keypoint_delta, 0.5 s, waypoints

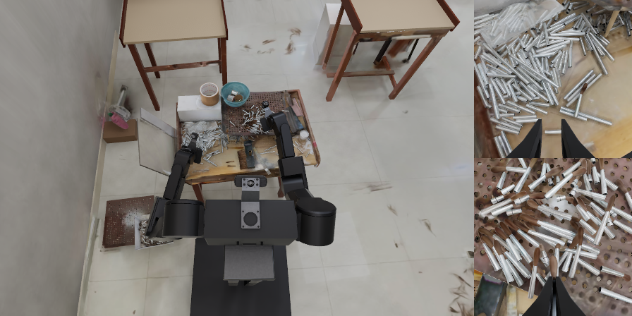R 166 1138 781, -20 88 42, 92 1 40, 3. L -184 1156 630, 20 76 61, 95 0 -31, 17. Camera 1263, 1 89 46, 100 -1 0

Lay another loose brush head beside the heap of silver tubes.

R399497436461491479444491488 L456487482482489525470489514
